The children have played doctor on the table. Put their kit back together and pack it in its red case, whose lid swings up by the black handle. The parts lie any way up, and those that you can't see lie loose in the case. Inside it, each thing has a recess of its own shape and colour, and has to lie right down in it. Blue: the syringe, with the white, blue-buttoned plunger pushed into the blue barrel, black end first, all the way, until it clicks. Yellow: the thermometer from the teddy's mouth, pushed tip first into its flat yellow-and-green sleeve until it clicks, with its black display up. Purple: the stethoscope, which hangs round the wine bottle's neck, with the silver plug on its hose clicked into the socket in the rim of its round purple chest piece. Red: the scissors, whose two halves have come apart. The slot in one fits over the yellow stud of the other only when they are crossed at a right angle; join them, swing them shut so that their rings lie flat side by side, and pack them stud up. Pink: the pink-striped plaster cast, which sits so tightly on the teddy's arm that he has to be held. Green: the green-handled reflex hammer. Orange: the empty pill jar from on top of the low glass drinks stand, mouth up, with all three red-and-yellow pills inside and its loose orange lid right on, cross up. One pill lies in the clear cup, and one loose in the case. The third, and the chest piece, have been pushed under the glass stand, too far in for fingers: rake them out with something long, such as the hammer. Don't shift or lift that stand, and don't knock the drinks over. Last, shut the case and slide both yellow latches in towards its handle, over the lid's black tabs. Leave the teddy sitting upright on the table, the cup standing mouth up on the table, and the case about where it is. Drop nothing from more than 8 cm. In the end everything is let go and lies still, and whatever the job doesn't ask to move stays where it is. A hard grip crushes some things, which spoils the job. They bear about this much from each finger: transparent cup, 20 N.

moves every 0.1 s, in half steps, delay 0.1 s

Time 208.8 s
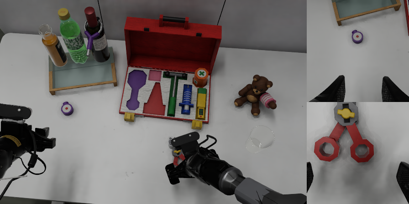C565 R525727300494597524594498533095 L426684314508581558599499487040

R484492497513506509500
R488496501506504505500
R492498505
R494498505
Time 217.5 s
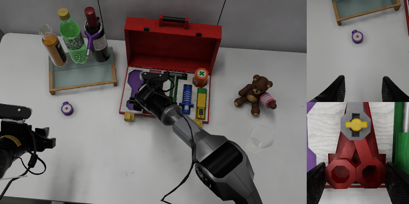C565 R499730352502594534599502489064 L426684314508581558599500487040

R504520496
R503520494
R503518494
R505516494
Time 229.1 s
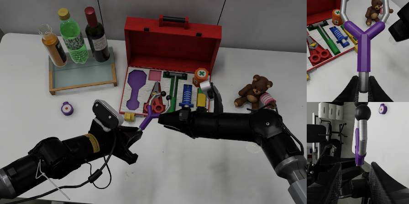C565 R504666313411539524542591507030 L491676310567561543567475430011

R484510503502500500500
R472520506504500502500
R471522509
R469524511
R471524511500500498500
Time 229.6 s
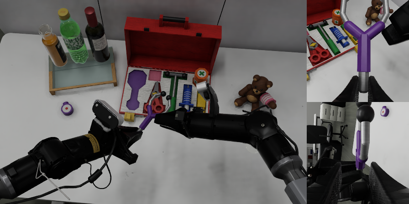C565 R502667314411537526541591510030 L491676310567561543567475430011

R473522508
R475520508
R477516508
R476514506
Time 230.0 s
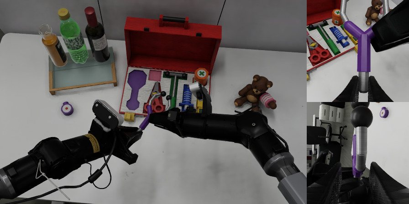C565 R498670315411538526541590510030 L491676310567561543567475430011

R482510506
R482508506
R482508506
R484506505
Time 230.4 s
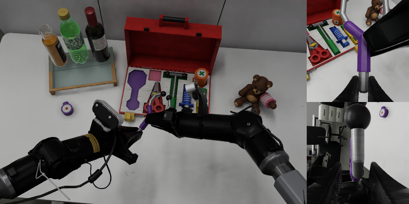C565 R496672316411538526542590509030 L491676310567561543567475430011

R488502505
R490500505
R490500505
R490502505
R490502505
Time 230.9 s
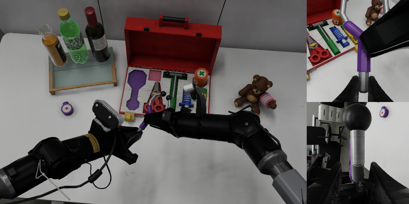C565 R495672316411538526542590509030 L491676310567561543567475430011

R494502503500498500470
R496500500500500500470
R498500500502500500484
R498500500500500502487
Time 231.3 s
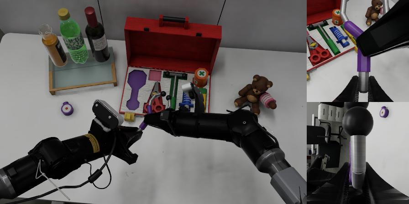C565 R495672316411538526542590509013 L491676310567561543567475430011

R498500500500500502487
R500500500500500500487
hold
hold
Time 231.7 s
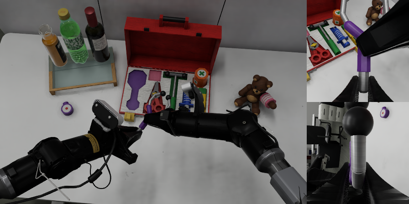C565 R495672317411538526542590510013 L491676310567561543567475430011

hold
hold
L502500500500500500514
L500500500500500500511
L500500500500500500508
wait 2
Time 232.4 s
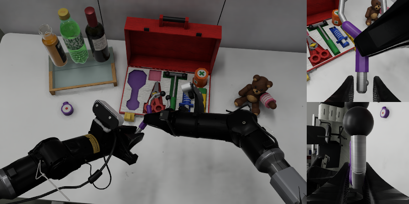C565 R494672317411538526542590510013 L491676310567561543567475430021

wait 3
L494496499
L488494495
L481488490
L477488484
L470486481
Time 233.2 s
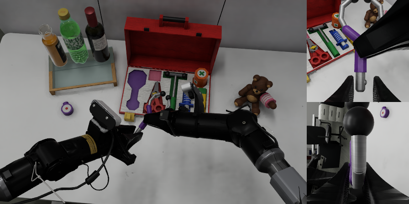C565 R494672317411538526542590509013 L490674309568559544566475430021

L464484479496500504500
L454482502493490507505
L446480525491480507505
L430500552483464512512
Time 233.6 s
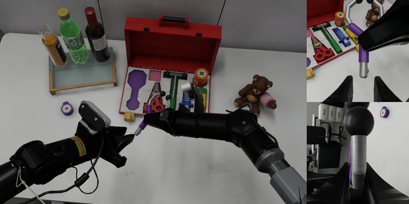C565 R494672317411538526542590509013 L484670308566560544569474432024

L414520570477452516509
L408554572472450521511
L410580568470450523507
L417596559470454523510
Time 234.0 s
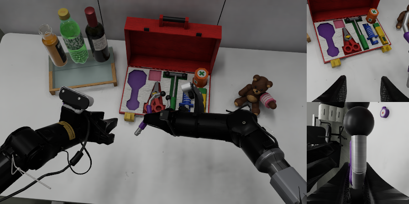C565 R494672317411538526542590509013 L471673319550569552585474454038

L420600555470456521507
L418610547468458521509
L417614541468460521506
L417614539468460519508
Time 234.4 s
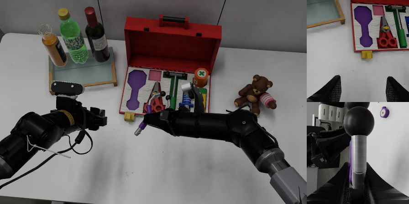C565 R494672317411538526542590509013 L459688328529581550596478480050

L417610539470460519506
L417606543471460517500
L418604545473460514500
L416596551475460514500
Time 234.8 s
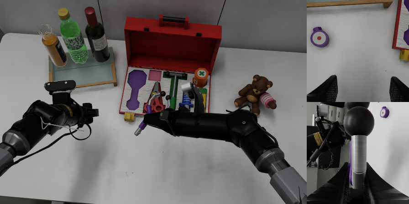C565 R494672317411538526542590509013 L445706334510591539599487506057

L417588559477462514500
L427572559481466512500
L436560554485470509500
L449544541489478509500
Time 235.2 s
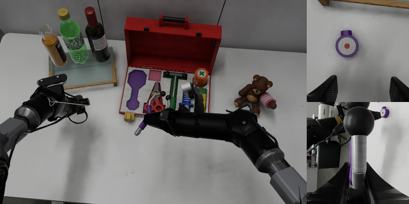C565 R494672317411538526542590509013 L433720344497596529596495527057

L460532528491484507500
L473518512492490505500
L482510502494494505500
L490506497494496505500
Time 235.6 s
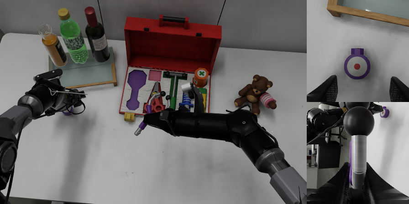C565 R494672317411538526542590509013 L429725349493596527594497535057

L492504495494498503500
L492504495494498503500
L493504493494498503500
L494504495
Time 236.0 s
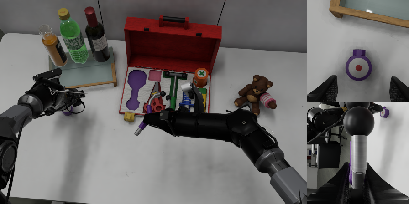C565 R494672317411538526542590509013 L428725349492596526593498536057

L496502496
hold
hold
hold
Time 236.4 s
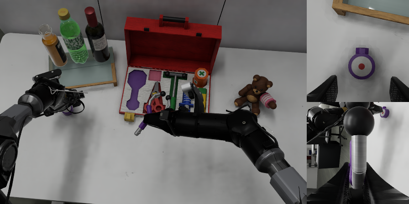C565 R494672317411538526542590509013 L427726349491597524593499536057

hold
L497518506502502500500
L495534508502504500500
L495536508
L497534510
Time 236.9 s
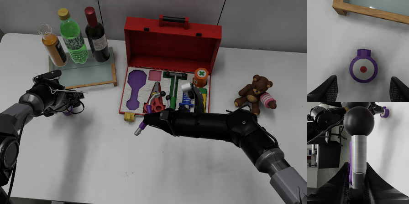C565 R494672317411538526542590509013 L427728349491597523593500536057

L499532508
L499528506
L500520504
L500516502
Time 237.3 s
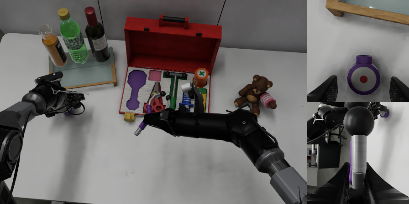C565 R494672316411538526542590509013 L426733351491597523594500535057

L500518502
L500520504
L500516502
L500514502
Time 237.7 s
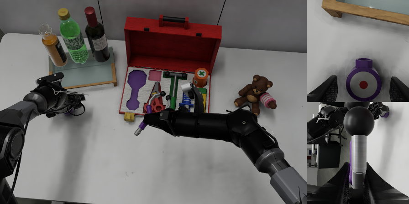C565 R494672316411538526542590509013 L426735351491597524594500535057

L500514504
L500512502
L502506502
hold
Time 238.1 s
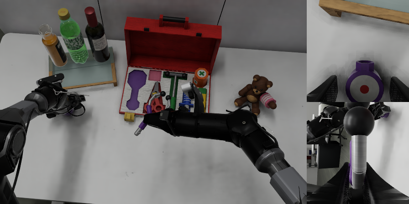C565 R494672316411538526542590509013 L426737351491597523594500535057

hold
hold
hold
L502502500502500500460
L502502498500500500460
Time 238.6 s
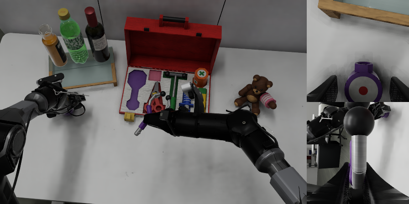C565 R494672316411538526542590509013 L426737352491597524594500535050

L502502498500500500460
L502502498500502500463
L502502498500502500463
L502502498500502500463
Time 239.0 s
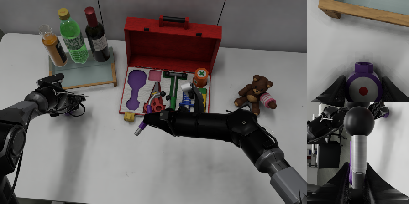C565 R494672316411538526542590509013 L426737352491597525594500535038

hold
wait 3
R513494489501510490490 L500484498
R528488477502522480490 L500464496
R544472476508534477490 L514444479498506498490
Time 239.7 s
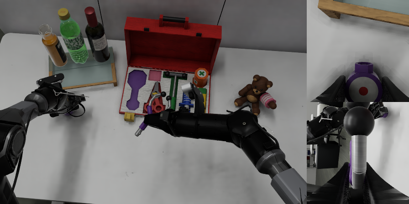C565 R495672315413540527544589509013 L426736352492596525594499534038

R553460483514542481490 L531428461498514496490
R548462494515538489490 L555424437501526492490
R538466501514530495490 L574426423505536490490
R522482504510518497490 L581426415507540487490
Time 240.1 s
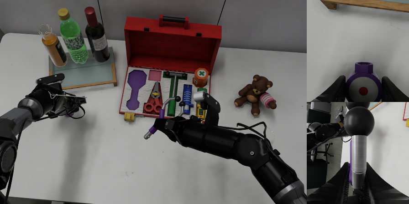C565 R502665311423546545554584506013 L431726345496597526597497525038

R512492505506510499490 L583424415509544487490
R506498505504506500490 L583422416513546487490
R504500504 L585420418513550485490
R502498504 L588418422515552483490
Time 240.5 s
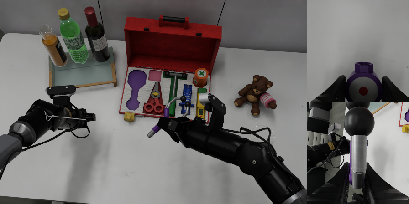C565 R504664311426546549555583505013 L444715331510595531599489500038

R502498504 L588416424516554481490
R502498504 L590414426518554480490
L590412428520556480490
L592410430520556478490
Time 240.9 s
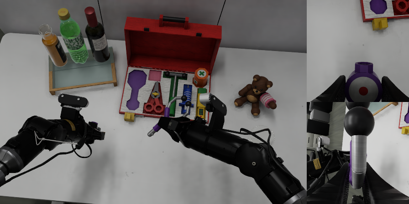C565 R504663312427545551555583505013 L458702320530589534593481469038

L592408430522558476490
L594406432522558476490
L599402433524560474490
L603402437526560474490
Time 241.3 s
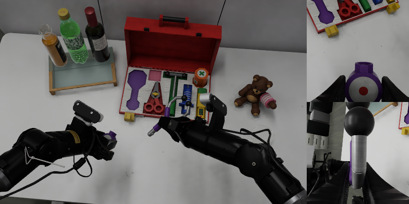C565 R504663312427545551555583505013 L473690309550581531576476440038

L607404439526558472490
L587422460518542478490
L565436484513526485490
L542456502507510491490
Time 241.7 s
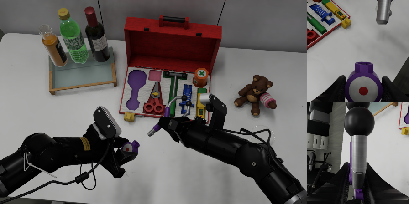C565 R504663312427545551555583505013 L487679300567571522552476418038

L529466508503504494490
L519474506
L513478507
L510480503
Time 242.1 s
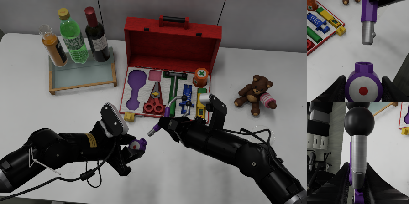C565 R504663312427545551555583505013 L491676301568570521549477416038

L508480501
L508480501
L508480501
L506484501
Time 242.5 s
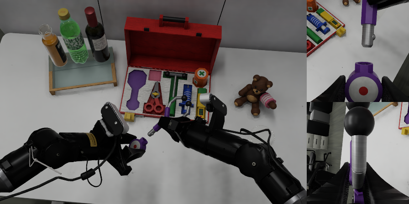C565 R504663312427545551555583505013 L491676301569569521549477416038

L504490500
L504496498
hold
hold
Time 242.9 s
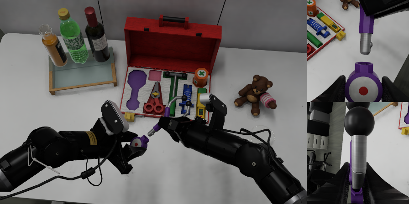C565 R504663312427545551555583505013 L492674302570568522549477416038

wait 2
L494498499500504500490
L490496499502508500490
L496492504502508500490
L501490510
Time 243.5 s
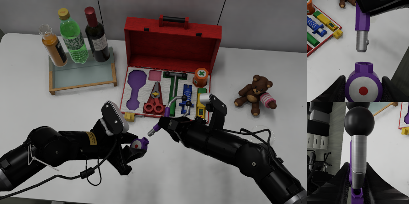C565 R504663312427545551555583505013 L492674301570568519547476415038

L503490510
L501498508
L497500506
L496502504
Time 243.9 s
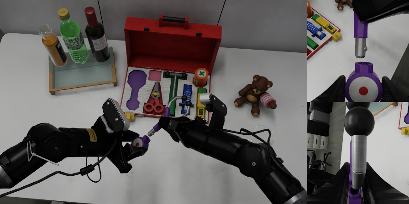C565 R504663312427545551555583505013 L493672301571568518545476414038

L496502504
L496500504
L496500504
hold
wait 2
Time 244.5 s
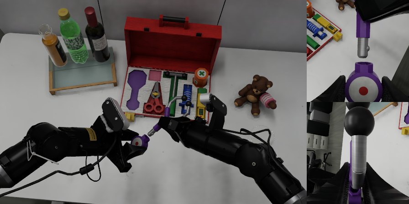C565 R504663312427545551555583505013 L492673302571568519545476414038

hold
L502498502
L502496504
L505496506
L505496508
L503500506
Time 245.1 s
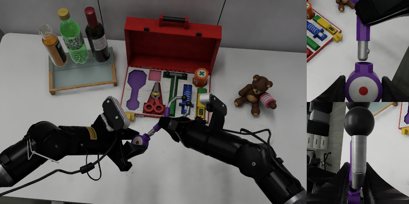C565 R504663312427545551555583505013 L493672303571568519545476414038

hold
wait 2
L502500502
hold
hold
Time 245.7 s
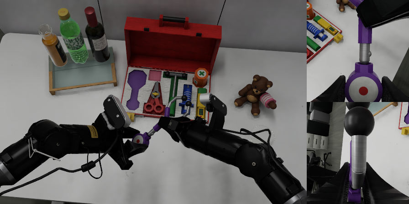C565 R504663312427545551555583505013 L493672303571568519545476414038

L502498502
hold
hold
L502498502
